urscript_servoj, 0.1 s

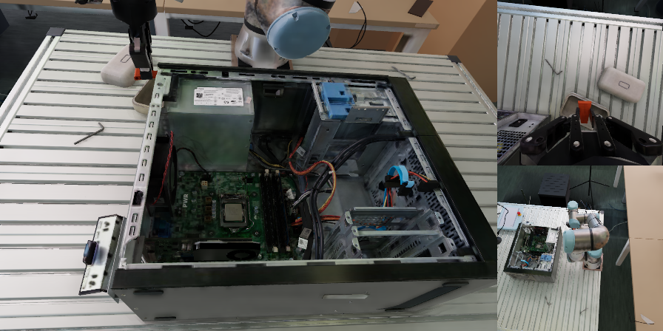R joints 12 -106 143 -128 -90 -174, 192 -267 84, 0 0 -100, -100 -10 0, 25. Camera 735 -123 484, -59 11 -80, 5 99 10
servoj([0.2049, -1.8444, 2.4895, -2.2279, -1.5732, -3.0353])
rq_move(183)

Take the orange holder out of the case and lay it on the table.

servoj([0.1995, -1.7080, 2.4143, -2.2884, -1.5724, -3.1323])
rq_move(222)
